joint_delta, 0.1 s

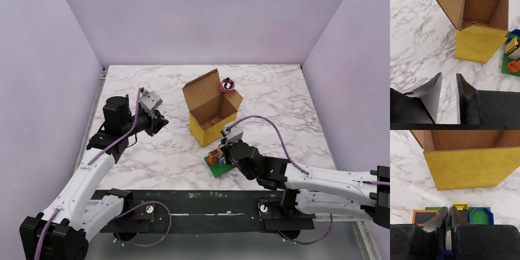R joints 65 62 31 1 34 16, 210 -59 148, 80 42 -43, 47 -88 3, 6. L joints -13 56 42 -11 33 15, 285 156 218, 62 -69 -36, -74 -67 1, 20. Camera -107 49 848, 48 -1 -88, -1 -100 0

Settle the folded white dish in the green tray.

R496511481522518501494 L500500500500500500499
